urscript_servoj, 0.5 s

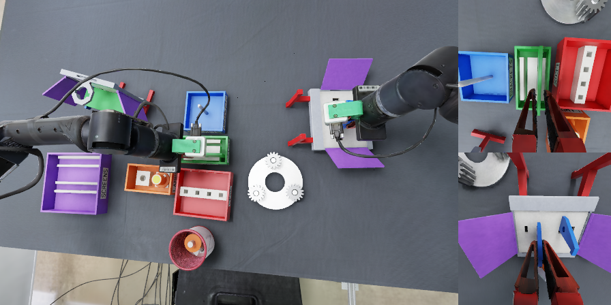R joints 26 122 -84 0 -70 -55, 439 -370 83, -1 22 -97, 100 3 -1, 6. L joints -23 161 -73 20 74 2, 381 6 82, 0 -27 -96, -100 4 -1, 12. Camera 297 -210 676, 13 19 -97, 1 -98 -19
servoj([0.4534, 2.1361, -1.4653, 0.0080, -1.2182, -0.9609]) # right
rq_move(237) # right
servoj([-0.3998, 2.8175, -1.2680, 0.3462, 1.2983, 0.0381]) # left
rq_move(218) # left

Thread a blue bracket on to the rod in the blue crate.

servoj([0.4652, 2.1316, -1.4594, 0.0110, -1.2196, -0.9619]) # right
rq_move(255) # right
